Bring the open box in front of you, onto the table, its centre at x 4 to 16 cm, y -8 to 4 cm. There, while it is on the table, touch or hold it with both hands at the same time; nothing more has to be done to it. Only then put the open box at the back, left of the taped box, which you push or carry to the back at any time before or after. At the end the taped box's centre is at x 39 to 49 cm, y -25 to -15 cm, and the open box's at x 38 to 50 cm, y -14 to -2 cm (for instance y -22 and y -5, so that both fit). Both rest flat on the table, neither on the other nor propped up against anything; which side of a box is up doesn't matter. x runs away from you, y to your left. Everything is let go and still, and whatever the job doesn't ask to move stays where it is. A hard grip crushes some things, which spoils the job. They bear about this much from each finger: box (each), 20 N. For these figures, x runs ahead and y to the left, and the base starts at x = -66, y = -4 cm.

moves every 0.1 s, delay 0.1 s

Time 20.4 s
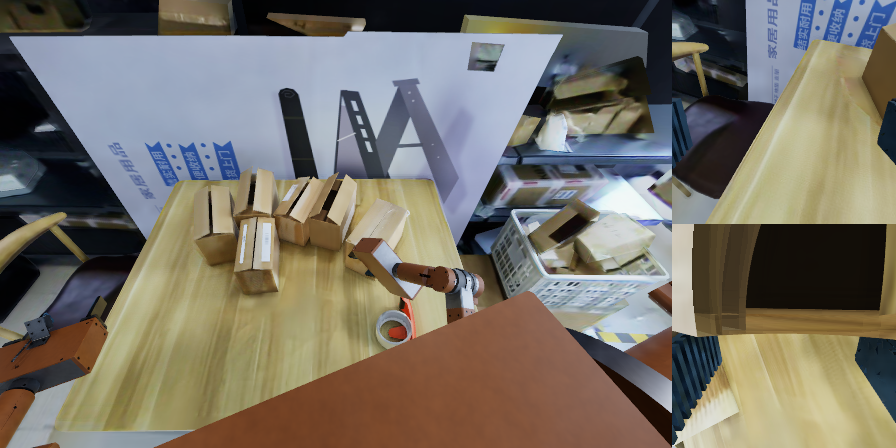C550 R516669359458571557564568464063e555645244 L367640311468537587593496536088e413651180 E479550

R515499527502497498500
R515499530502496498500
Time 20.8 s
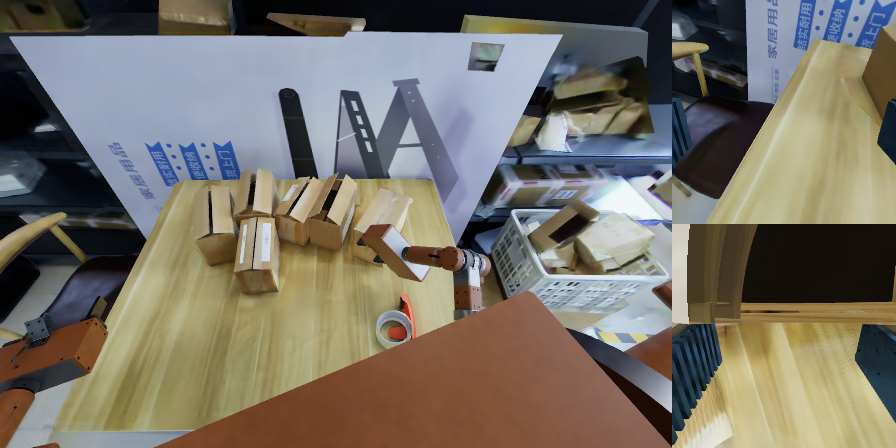C550 R522669370457570556567567468063e560649257 L367640311468537587593496536088e413651180 E479550

R515498530502496498500
R515498530502496498500
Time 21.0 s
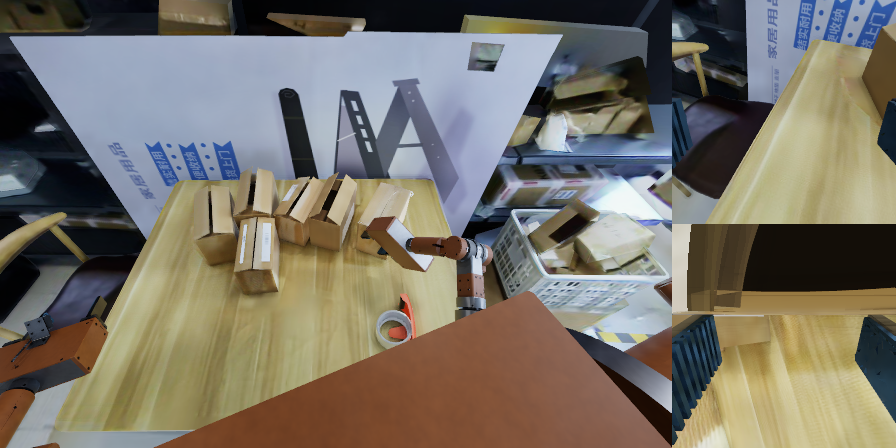C550 R525669376456570556569566471063e563651264 L367640311468537587593496536088e413651180 E479550

R512499522501497498500
R508499515
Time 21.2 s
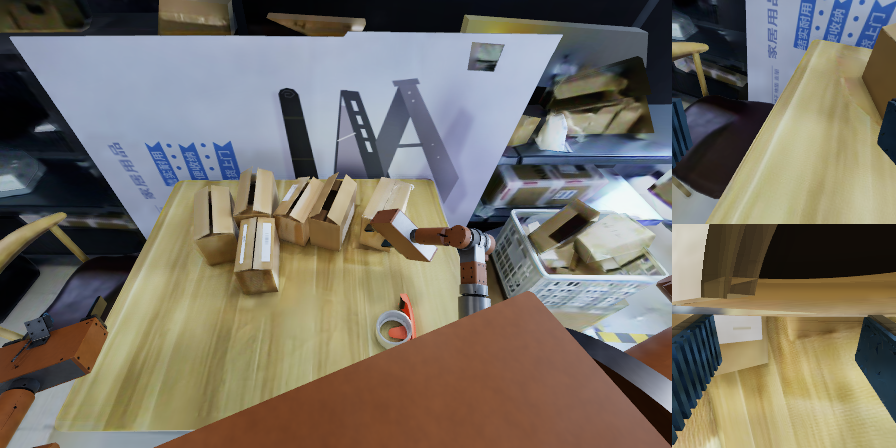C550 R528669382456570555571565473063e566651270 L367640311468537587593496536088e413651180 E479550

R504499508
R501499502
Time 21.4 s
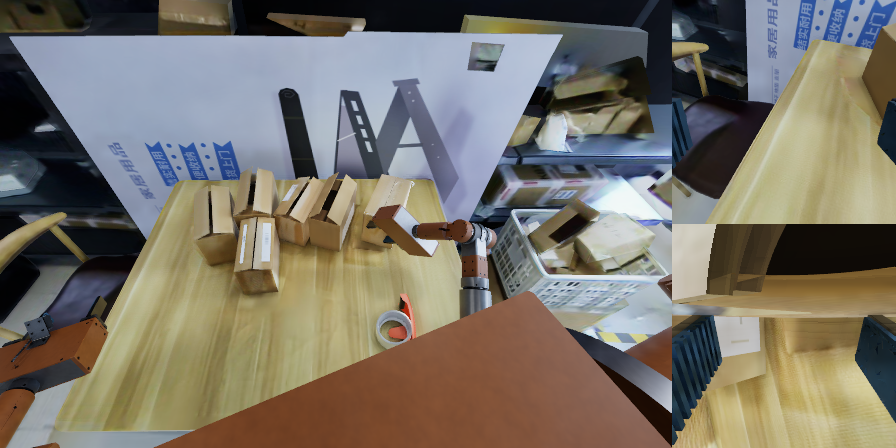C550 R530669385456571555571565474063e567651273 L367640311468537587593496536088e413651180 E479550

hold
hold
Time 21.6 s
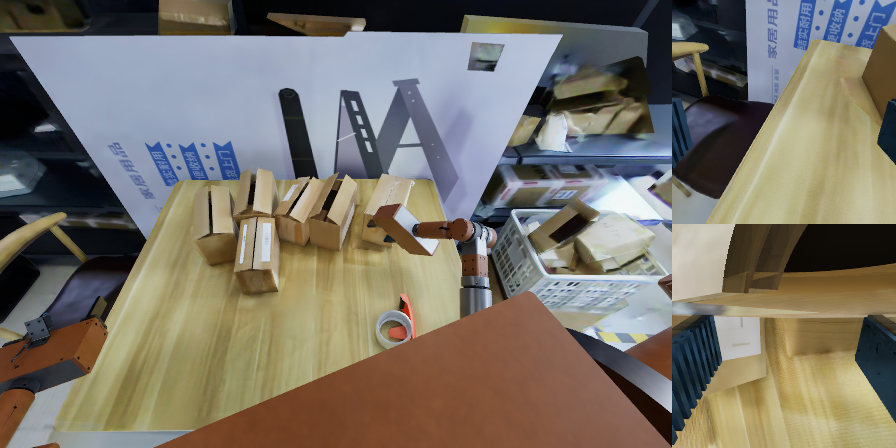C550 R530669385456571555571565474063e567651274 L367640311468537587593496536088e413651180 E479550

R499496497501500500460 L505498503499501500460
R497493493501500500460 L509498505498502500460
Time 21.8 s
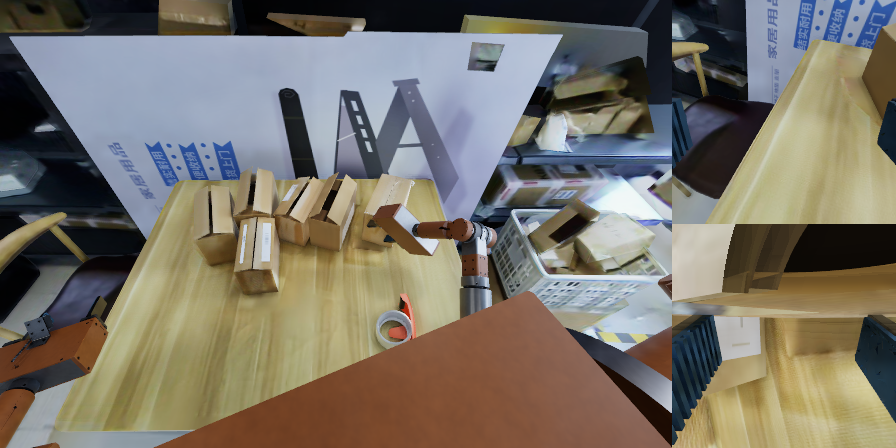C550 R530669385456570555571565474058e567651274 L367640311468537587593496536083e412651181 E479550

R495484488500500500460 L519496511497505500466
R493474485500500500460 L528496516495508500478
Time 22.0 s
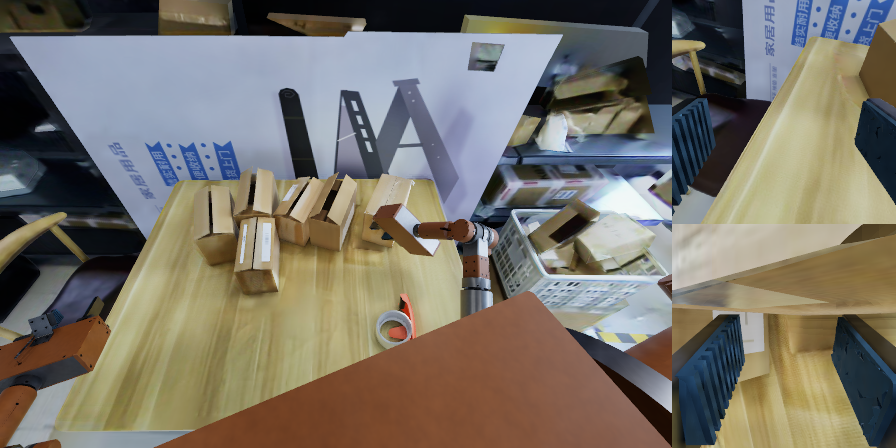C550 R529667383456570556571565474035e566651273 L370639312470539587594497534060e412652183 E479550

R495461492500500500472 L539492522492511501491
R498451498500500500484 L546491526491513501500
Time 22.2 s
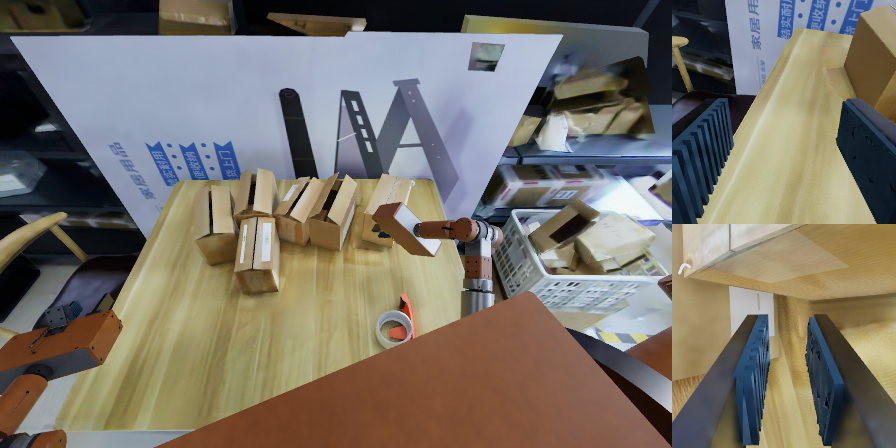C550 R528661380456571555571565474010e565651274 L377639315476544587596498528048e409653189 E479550

R499451507 L550488530492514501500
R498454512 L552489530490514501500
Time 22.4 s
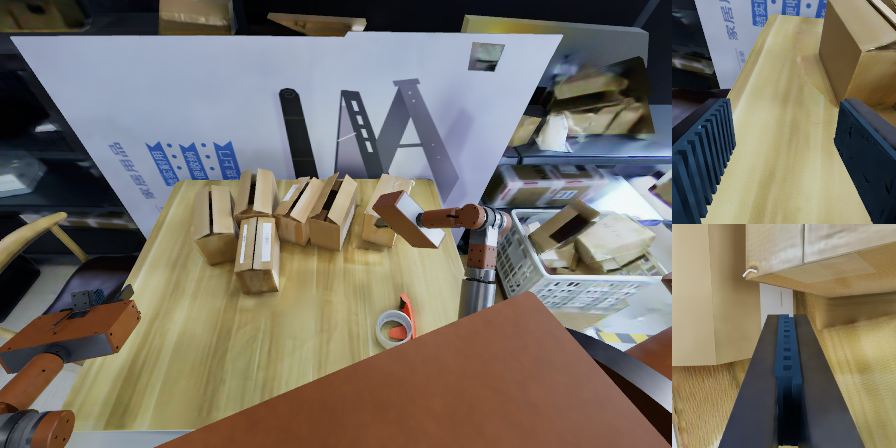C550 R528651380456571555571565474000e562650280 L387638321484550585598501518046e406653200 E479550

R497468516505491497500 L553488531490514501500
R496482519509481495500 L551488531491514501500e495487565
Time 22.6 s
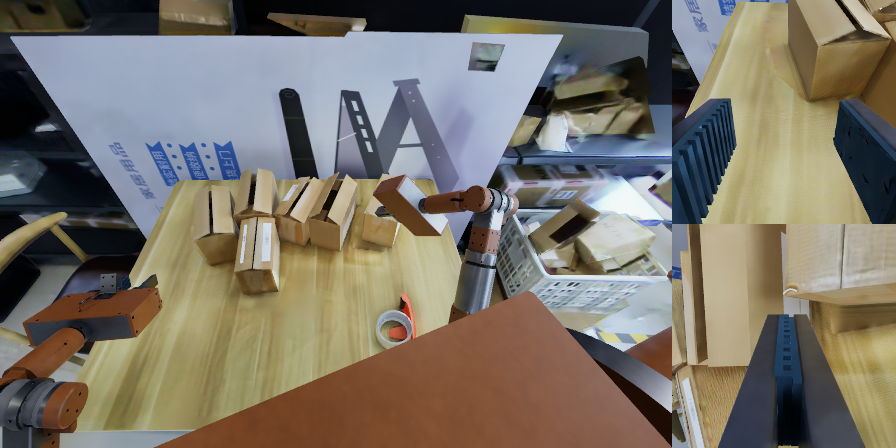C550 R527642382454570555573565477000e562648289 L399637327493558581600502508046e405652214 E479550

R498492524511476493500 L552489531491514501500e498483564
R498495530513474491500 L552490530491514501500
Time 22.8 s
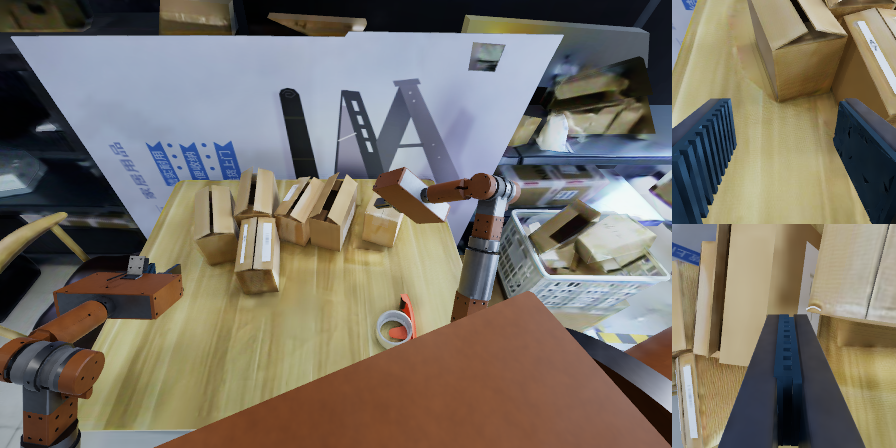C550 R526639386449569552578562494000e566647296 L410635333501564577600503496046e404650228 E479550

R498498532512474491500 L552492529490514500500
R496500533511473491500 L553494528490514500500
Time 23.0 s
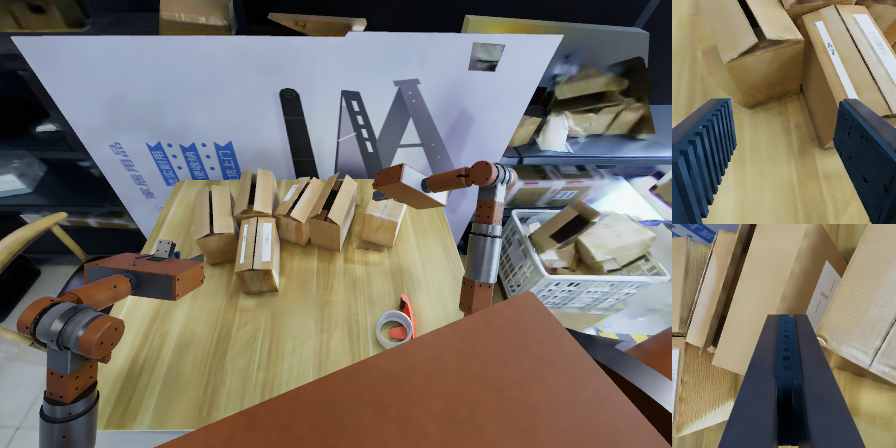C550 R525639393443568547581556516000e572645304 L421634339509570571599502486046e406645241 E479550

R497500535512473491500 L554494528493511501500
R497499535513473491500 L554496527495507501500
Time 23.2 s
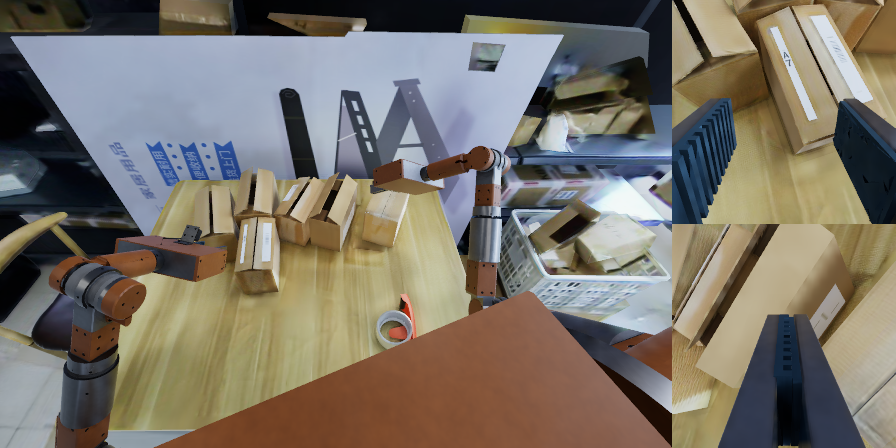C550 R524639400439568541579548538000e577642313 L433634345515575565597501476046e409640251 E479550

R496500534512473491500 L553497526498504500500
R496499534512474492500 L553498525
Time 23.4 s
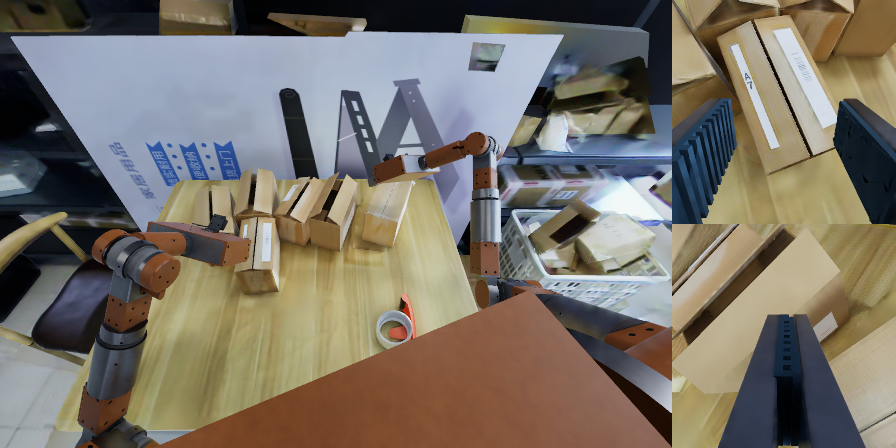C550 R523639407435568534571538559000e581637321 L444633351518577562596501472046e415637258 E479550

R496499535512474492500 L554502524
R496498534512473491500 L555503523
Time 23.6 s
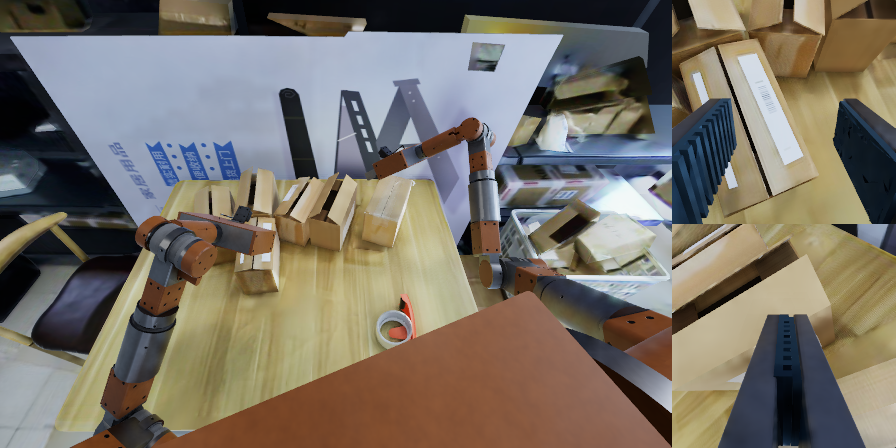C550 R521640414433570527559528576000e583630330 L456634357518577561596500471046e422634261 E479550

R496499533511474491500 L554504522
R496497533512475492500 L552505521
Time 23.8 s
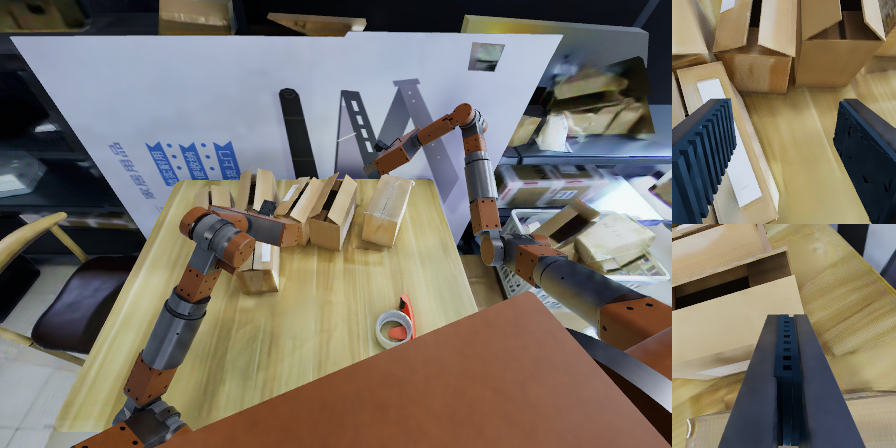C550 R521640421434572519543516589000e583622339 L467635362518577561596500471046e428631264 E479550

R496495527510479494500 L543505517e515483514
R497497522507483495500 L535502514e509484514
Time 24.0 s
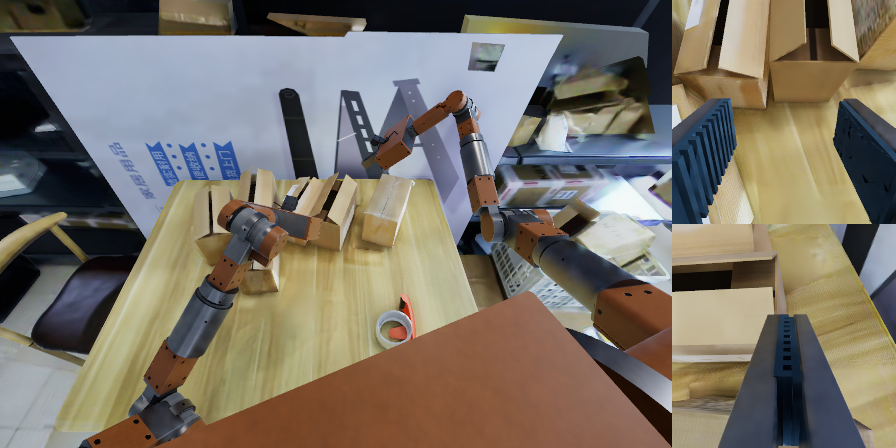C550 R520640428435575513527507596000e582613346 L478636366519577561596500471046e434627267 E479550

R498497515505488497500 L521500509
R498497509503493498500 L512501505
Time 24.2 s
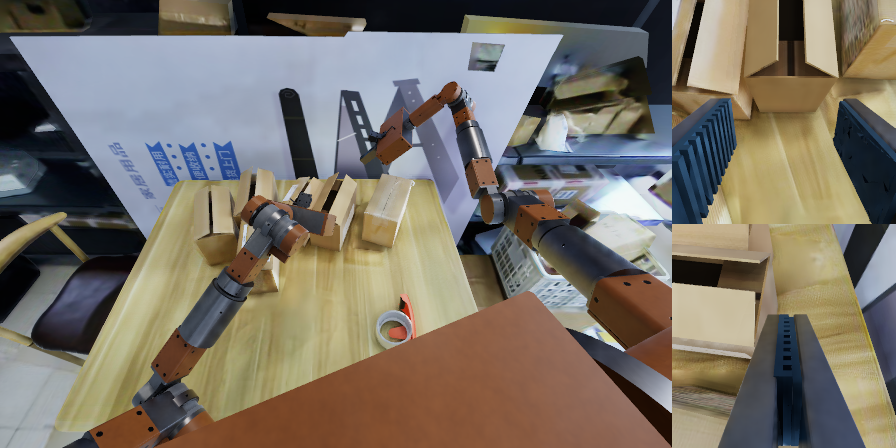C550 R519640432436576509516501599000e581606351 L484637369519577561596500471046e435625269 E479550

R499499504502497499500 L506500503
R500498501 L502499501e497497503
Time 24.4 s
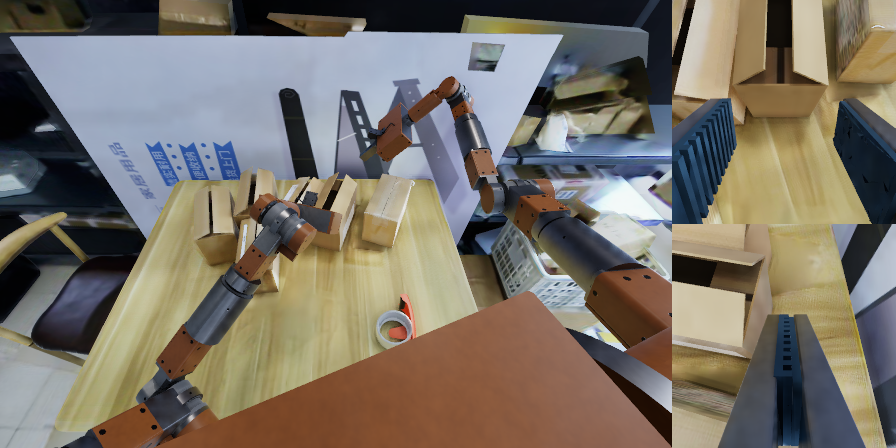C550 R519639434436577508512499599000e580602353 L486637370519577561596500471046e437624270 E479550

hold
hold
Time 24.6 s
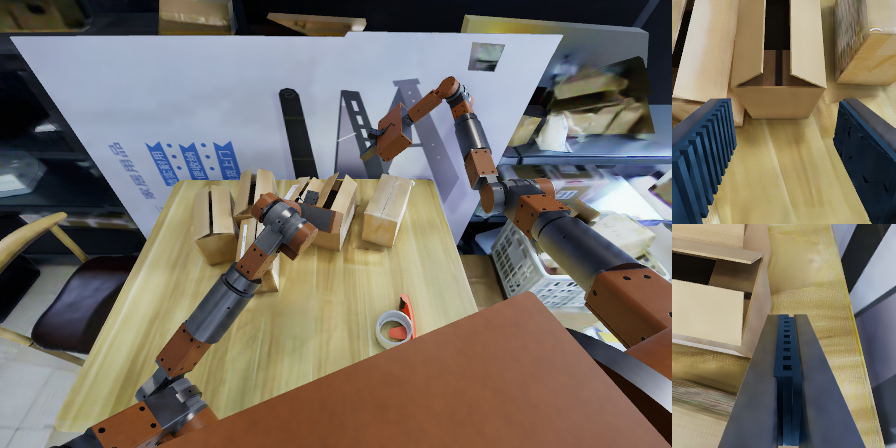C550 R519639434436577508512499599000e580602353 L487636370519577562596500471046e436623270 E479550

hold
hold
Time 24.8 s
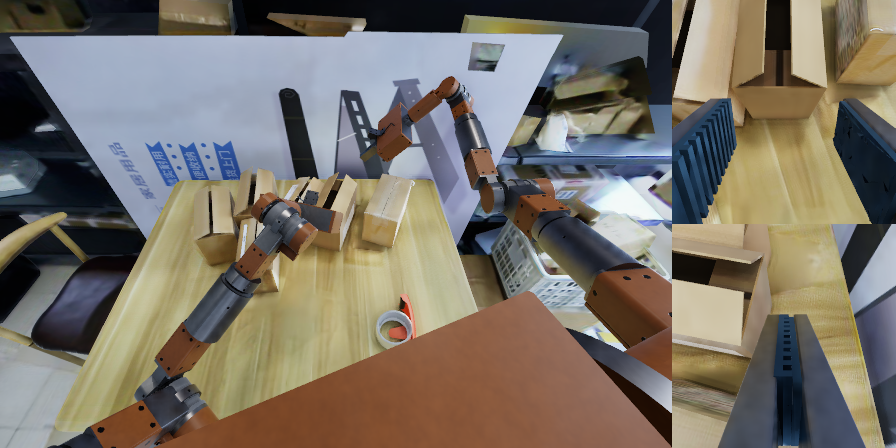C550 R519639434436577508512499599000e580602353 L487636370519577562596500471046e436623271 E479550

R497504500 L500505501
R495508501 L500510502
R489517501 L501521504
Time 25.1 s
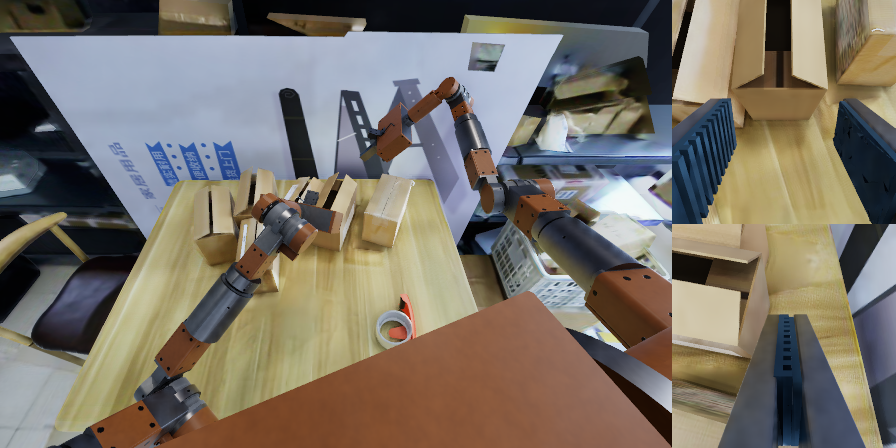C550 R519640434436577509512498599000e580602353 L487637371519576562596500471046e436623270 E479550

R485525501 L501531507
R482530501 L501540508
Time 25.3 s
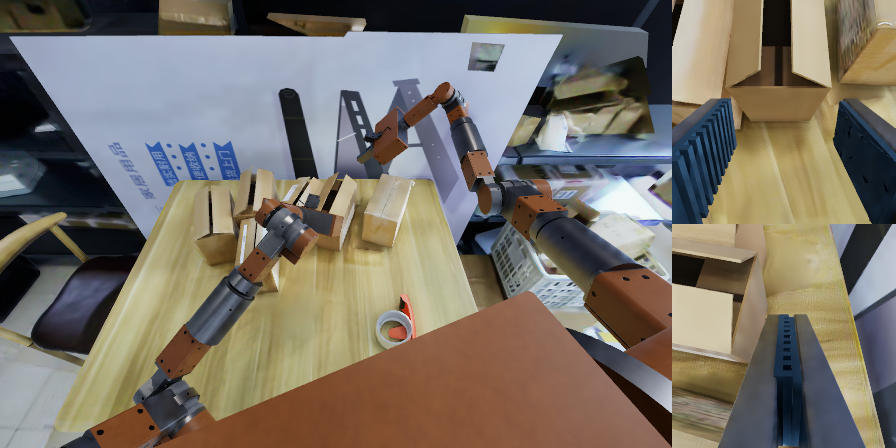C550 R516644435436576509512498599000e579603353 L487642372519576562596500470046e435625269 E479550

R480533501499500500500 L501546509
R480531500 L501542509
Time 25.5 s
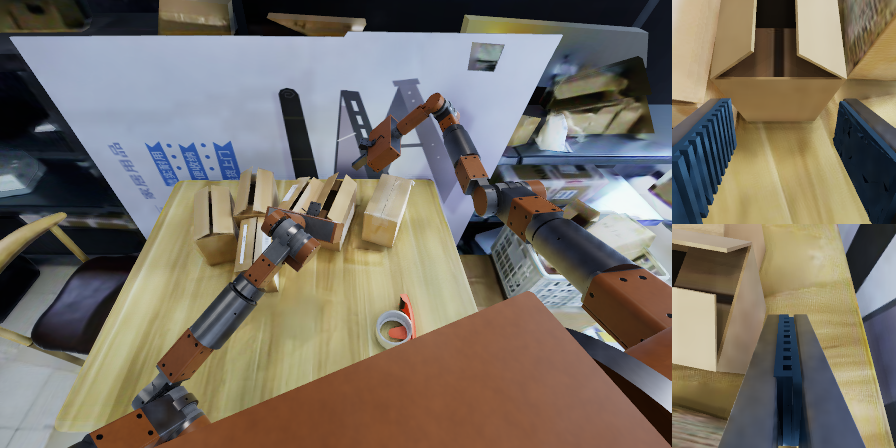C550 R512652435436577509512498599000e576603353 L488651374519576562596500470046e435626268 E479550

R482528499 L501534509
R487520496 L502524510
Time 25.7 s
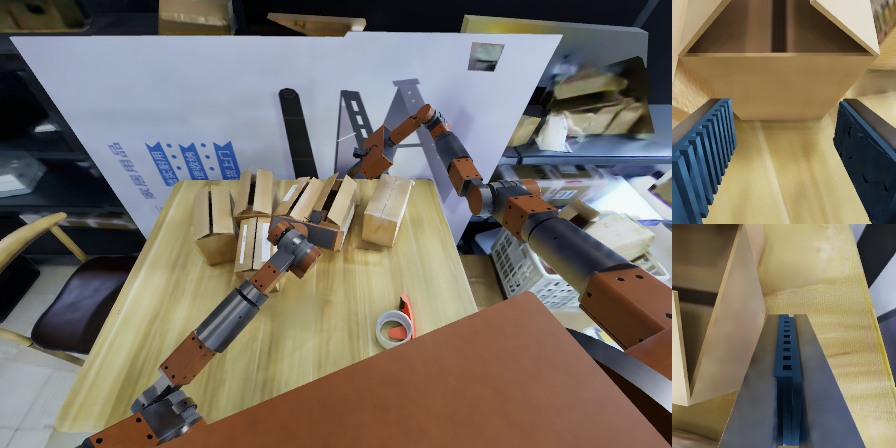C550 R508659435437577509512499599000e574603352 L488660376519576562595501470046e434627267 E479550

R490513492 L502517510
R494509491 L503510510
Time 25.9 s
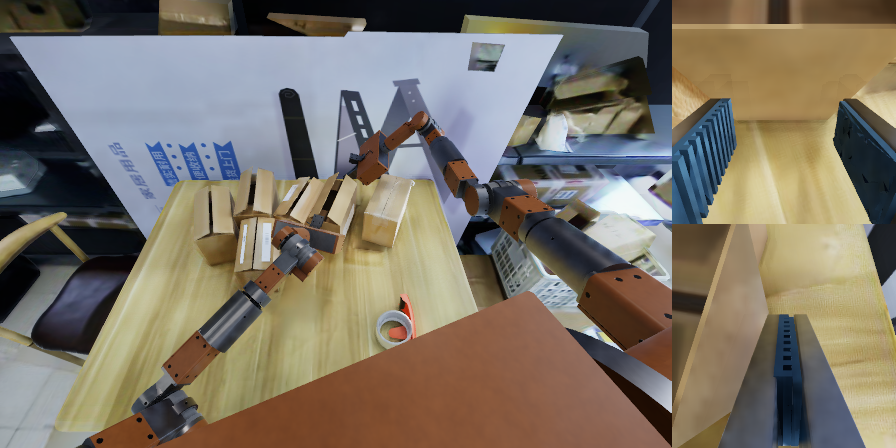C550 R506662434437577508512499599000e572603352 L489665378519577561595501470046e435627267 E479550

R496507491 L503506509
R498503495 L502502505
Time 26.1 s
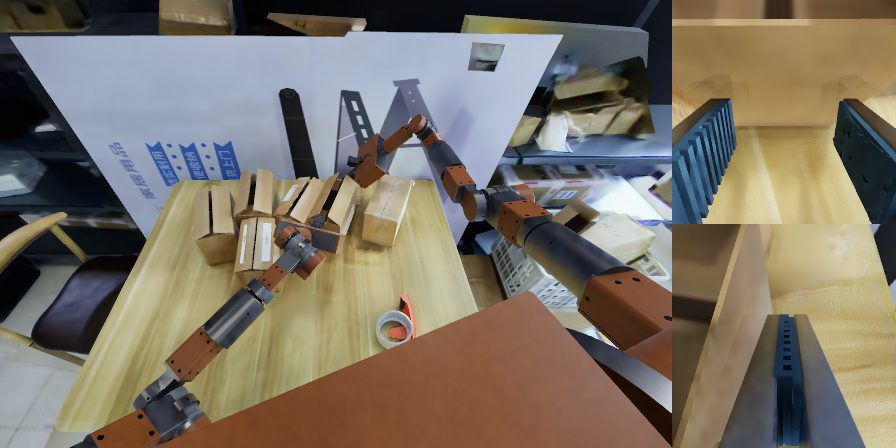C550 R505664433437577509512499599000e572606351 L489668380519577561595501470046e435626268 E479550

hold
hold
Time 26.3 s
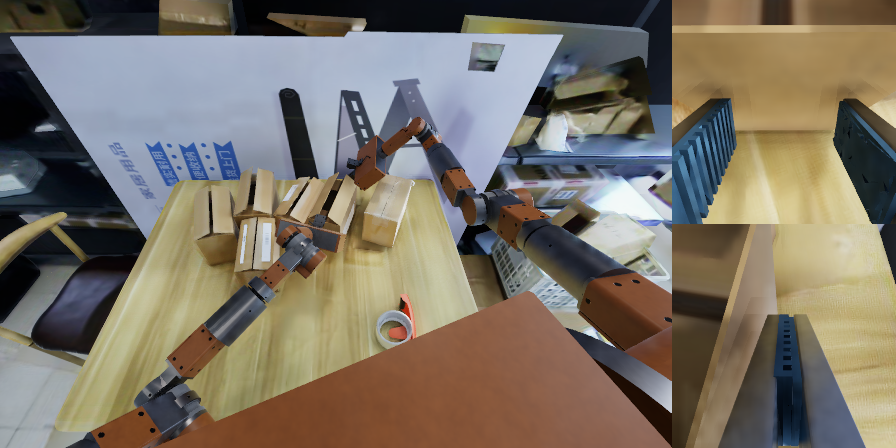C550 R505665432437577509512499599000e572607350 L490668381519577561595501470046e436625269 E479550

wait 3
R499499499 L500499502
R499500497 L501499503
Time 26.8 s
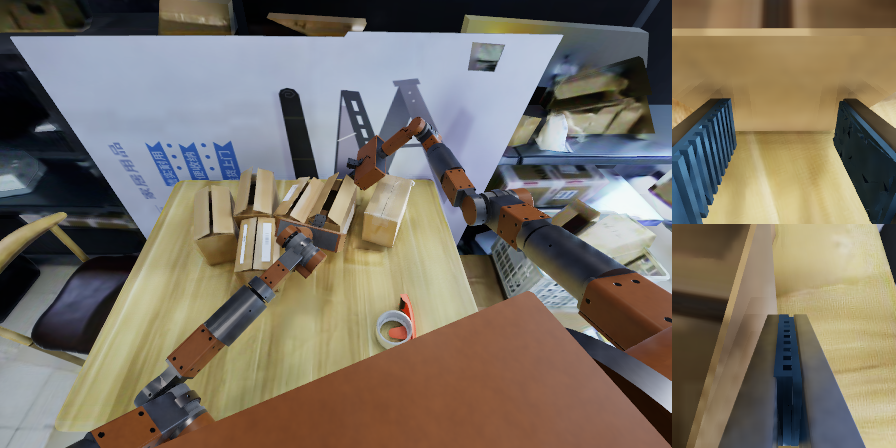C550 R505664432437577509512499599000e572607350 L490668381518577561595501470046e436625269 E479550

R499500496 L501499503
R498500496 L501499504
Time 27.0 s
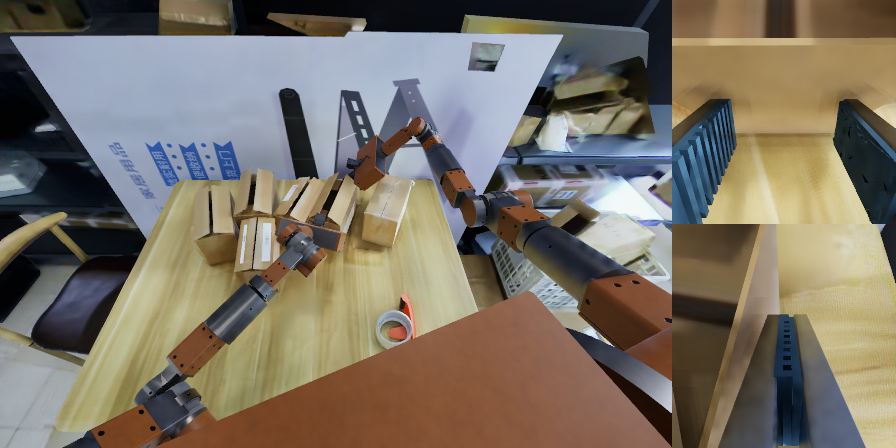C550 R504664431437577509512499599000e572608349 L490668382518577562595501470046e436624269 E479550

R498500497 L501500504
R499500497 L501500502
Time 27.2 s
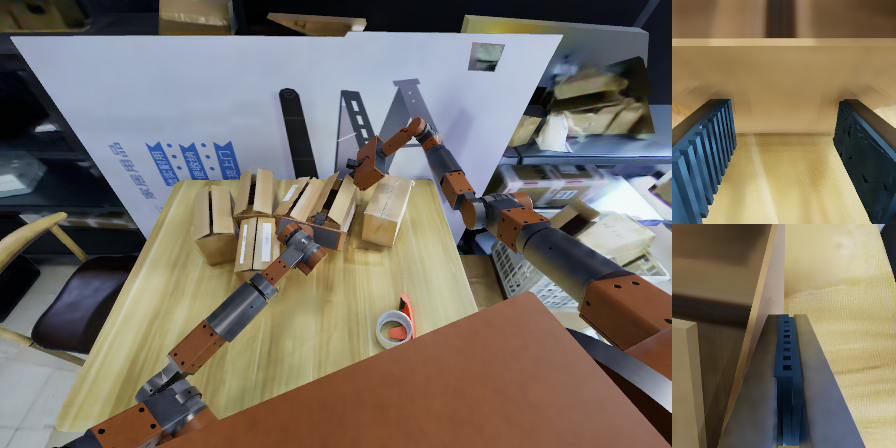C550 R504664431437577509513498599000e572609349 L490668382518577561596501471046e436624270 E479550

R500500498
hold
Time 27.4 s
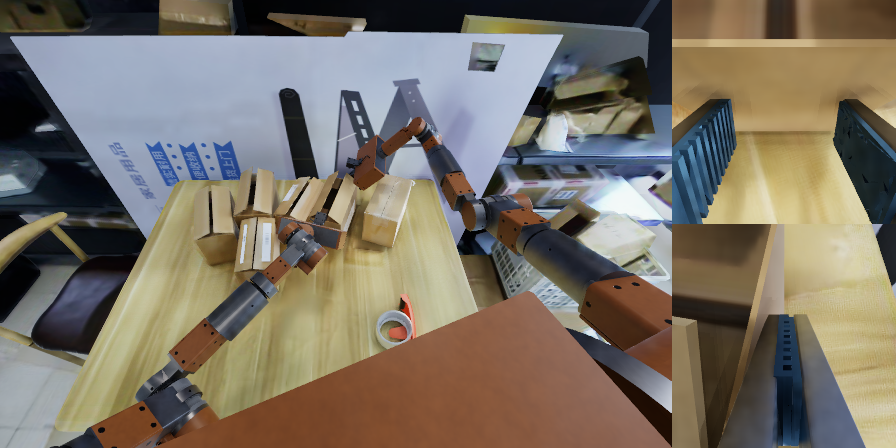C550 R504663431437577510513498599000e572609348 L490668383518577561596501471046e437623270 E479550

L500499500
L500499499
R499500499
hold
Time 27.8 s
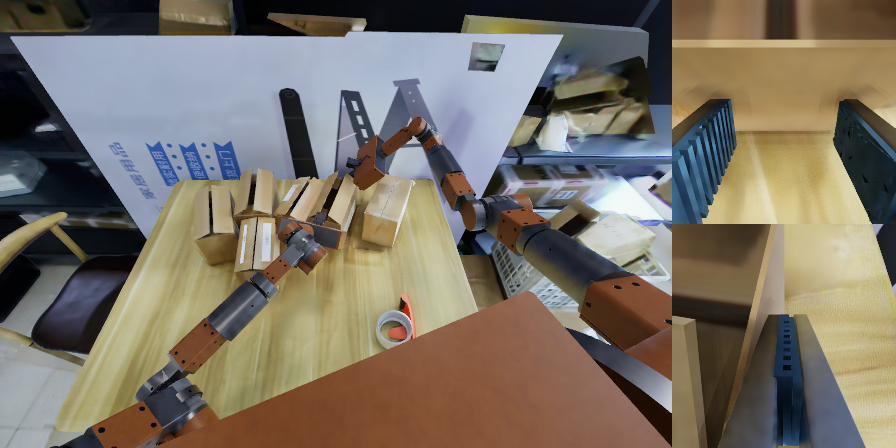C550 R504663431437577510513498599000e572609348 L490668383518577561596501471046e437623270 E479550

hold
hold
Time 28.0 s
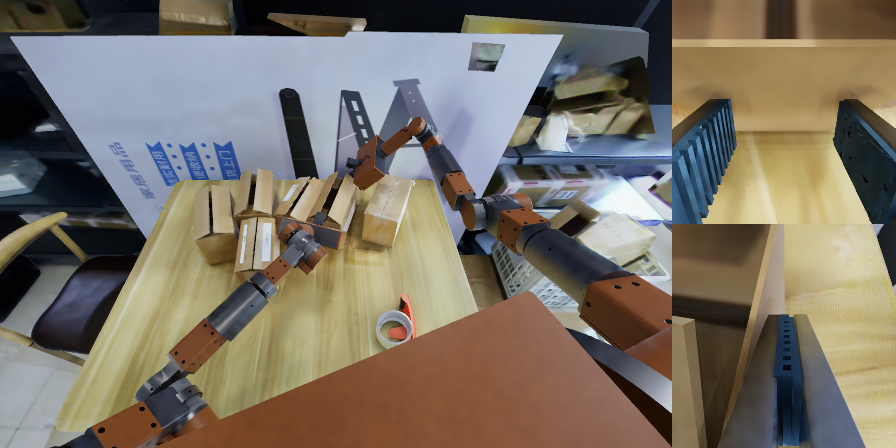C550 R504663431437577510513498599000e572609348 L490668383518577561596500471046e436623270 E479550

hold
R499497497 L499497498
R499494494 L499494495
R498491487 L498490488
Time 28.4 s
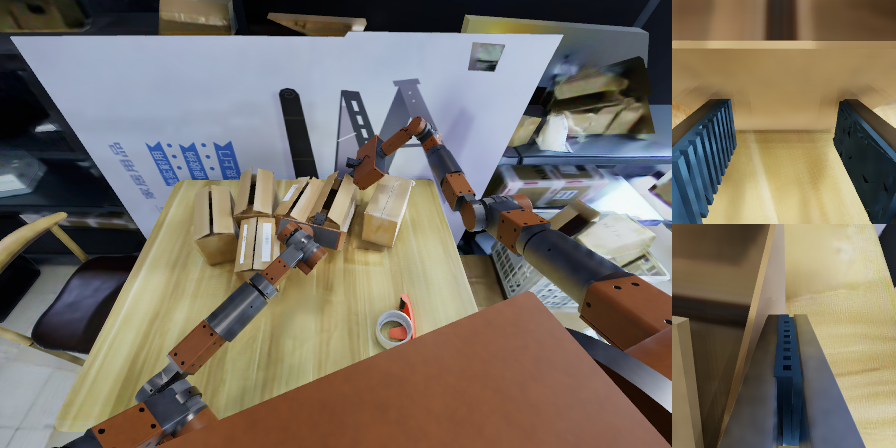C550 R504663430437577509513498599000e572610348 L490668382518577561596500471046e436624270 E479550

R497488481 L497487482
R495492471 L496491472
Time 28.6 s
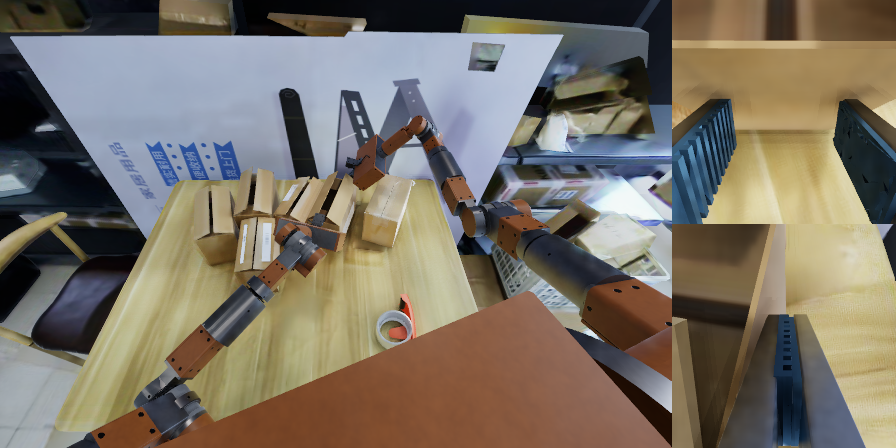C550 R504660427437577509513498599000e572613345 L489665378518577561596501471046e435626268 E479550

R494497462 L495496464
R492499455 L494501456
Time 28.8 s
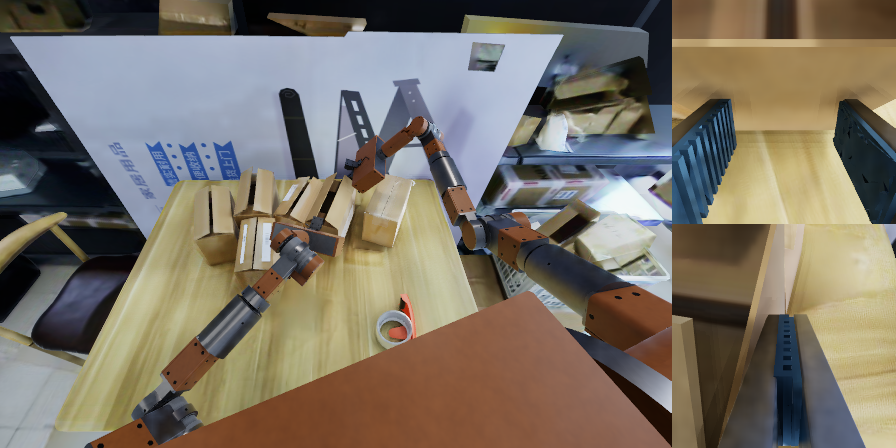C550 R502658421437577510513498599000e573619341 L488663372518577561596501471046e434630264 E479550

R491500449 L493501450
R492501447 L493502447
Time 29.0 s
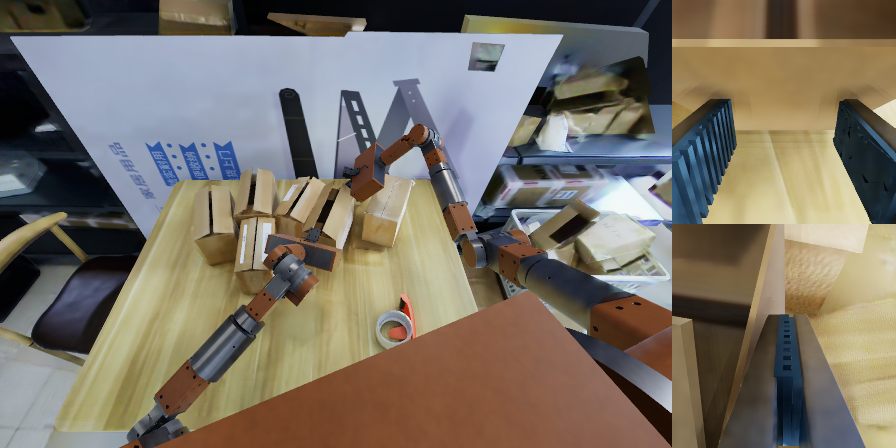C550 R501658411437577510513498599000e574626334 L486663362518577561596501471046e432636257 E479550

R492501447 L493502447e511524452
R495502444499501500500 L493501447499501500500e516522448
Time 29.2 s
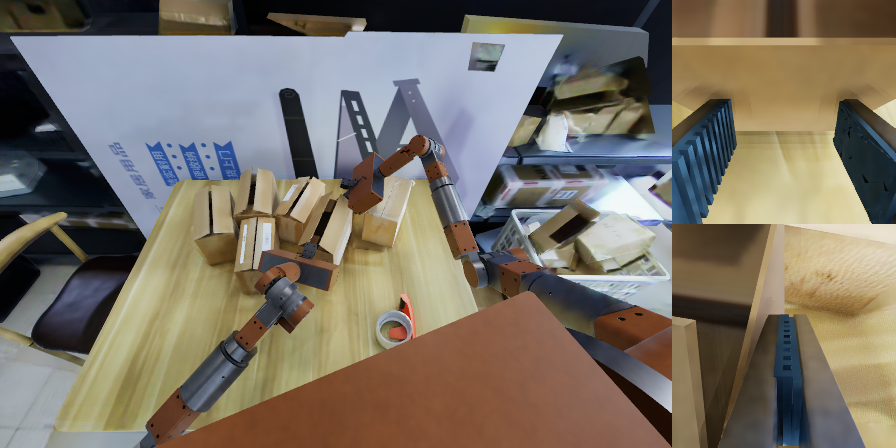C550 R499658399437577510513498599000e575633327 L485662351518577561596501471046e431641248 E479550

R497500445499503500500 L496502447499503499500
R502501444500507500500 L493502450499507499500
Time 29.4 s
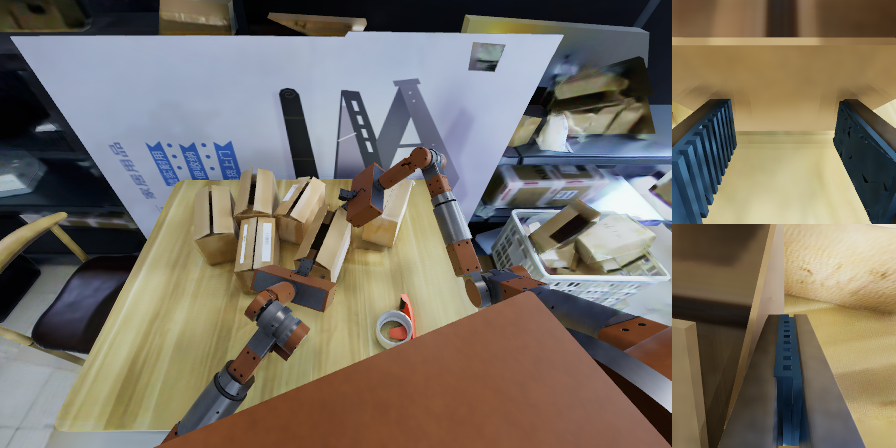C550 R498659388437577510515499599000e576639318 L483663339519577561595501470046e433646238 E479550

R506502441500510500500 L489502450499511500500e495515455
R508502443500511500500 L489501454500512500500e501512454
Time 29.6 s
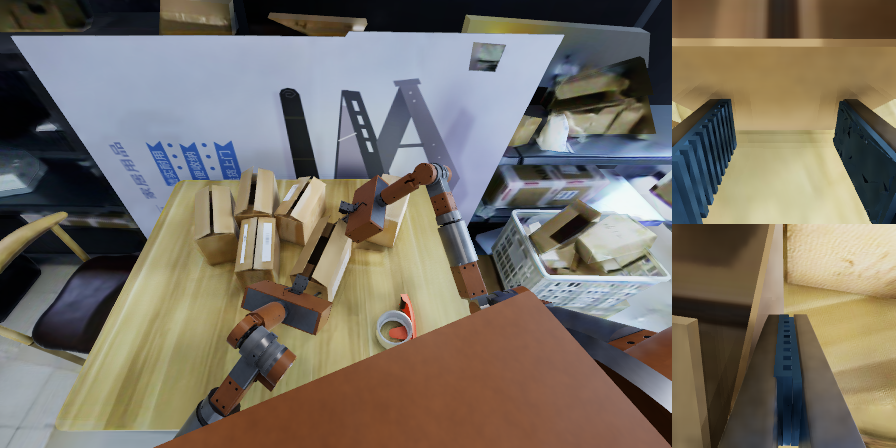C550 R499659376438577515522499598000e578644308 L481662329523578559593500464046e431649229 E479550

R507500448500510500500 L493501457500511499500
R506504458499508500500 L494504466500509500500
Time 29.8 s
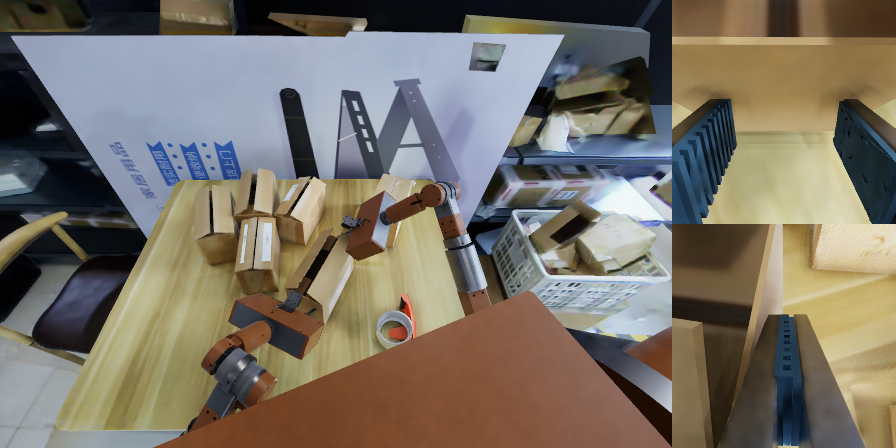C550 R501659365439577521531499595000e580649297 L479662319528578557590500456046e431651221 E479550

R504506466500506500500 L494506474500507501500e504503470
R503510474500504500500 L497509481500505501500e515501468
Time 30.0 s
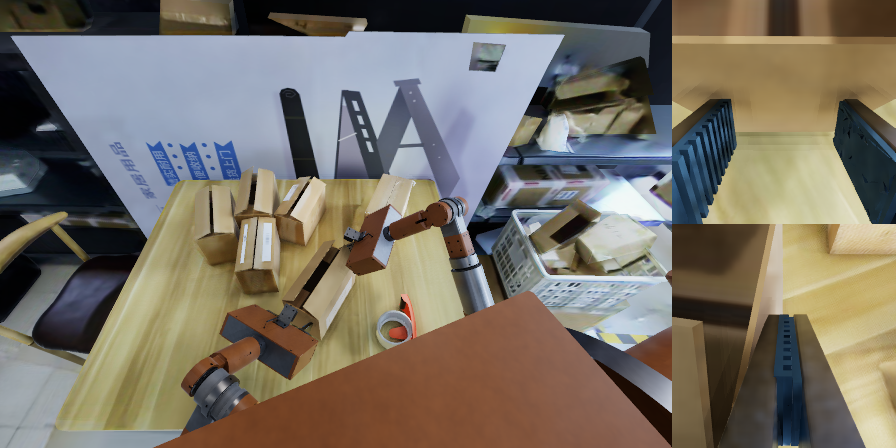C550 R503660357441577524536499593000e581651289 L478663313531577555587500450046e429653215 E479550

R502514479 L500513484500503499500
R501512485 L500512489
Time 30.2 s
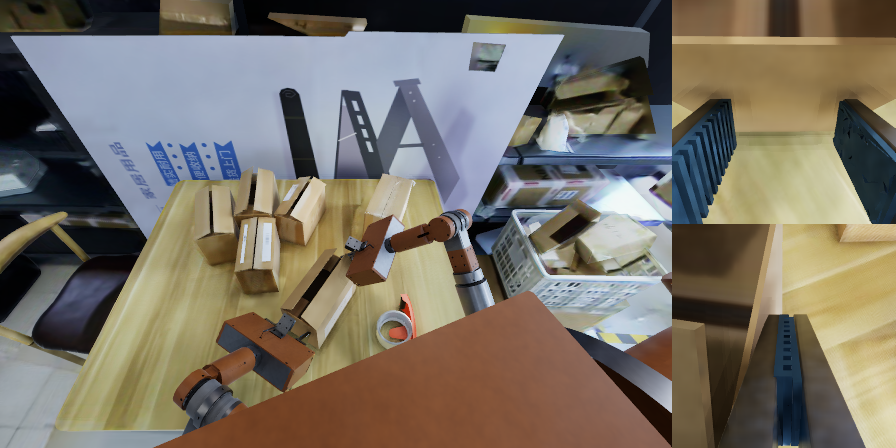C550 R503662353441577526539498592000e582652282 L477666309533578554586500448046e431653209 E479550

R500508490499501500500 L499509493e514498483
R500503495 L499503497e517497489
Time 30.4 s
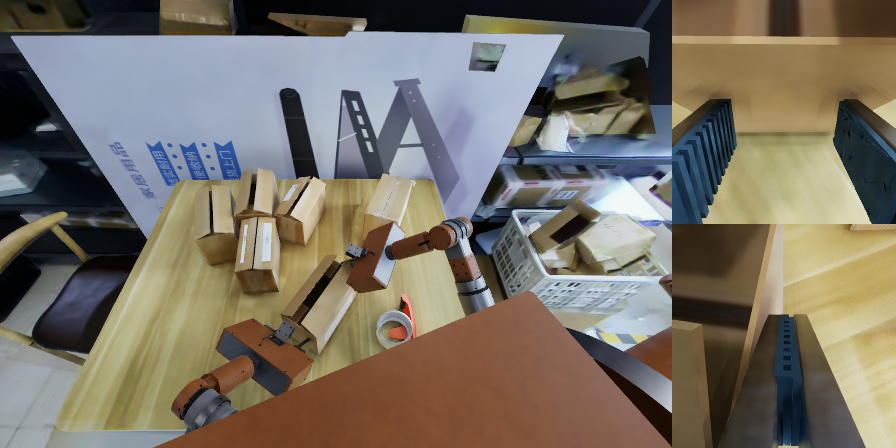C550 R504664350441577526539499592000e583653279 L477668307533577554585500447046e431653205 E479550

R499501496
R499500498
